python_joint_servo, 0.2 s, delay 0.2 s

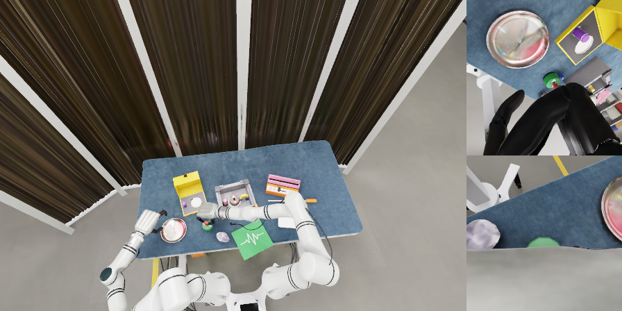R joints 78 -106 29 -74 -24 13 -70, 324 162 60, -47 22 -85, 42 91 0, 20, tips -17 98 107, -35 116 133, -30 86 77, -42 85 60, -61 80 54. L joints 21 -98 -90 -77 30 -56 106, 321 358 155, 12 -56 -82, 83 -40 39, 53, tips 13 87 122, 34 131 144, 31 83 84, 45 84 68, 61 80 58. Camera -95 34 1296, 55 -3 -83, -10 -99 -3
right.servo_j([1.358, -1.847, 0.506, -1.290, -0.417, 0.226, -1.221])
right.gripper.move(0.020)
right.move_thumb(-0.017, 0.098, 0.107)
right.move_index(-0.035, 0.116, 0.133)
right.move_middle(-0.030, 0.086, 0.077)
right.move_ring(-0.042, 0.085, 0.060)
right.move_little(-0.061, 0.080, 0.054)
left.servo_j([0.367, -1.710, -1.567, -1.340, 0.530, -0.975, 1.853])
left.gripper.move(0.053)
left.move_thumb(0.013, 0.087, 0.122)
left.move_index(0.034, 0.131, 0.144)
left.move_middle(0.031, 0.083, 0.084)
left.move_ring(0.045, 0.084, 0.068)
left.move_little(0.061, 0.080, 0.058)

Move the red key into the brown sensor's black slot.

right.servo_j([1.441, -1.717, 0.465, -1.410, -0.317, 0.282, -1.182])
right.gripper.move(0.007)
right.move_thumb(-0.017, 0.097, 0.108)
right.move_index(-0.035, 0.117, 0.133)
left.gripper.move(0.050)
left.move_thumb(0.013, 0.086, 0.122)
left.move_little(0.061, 0.081, 0.057)
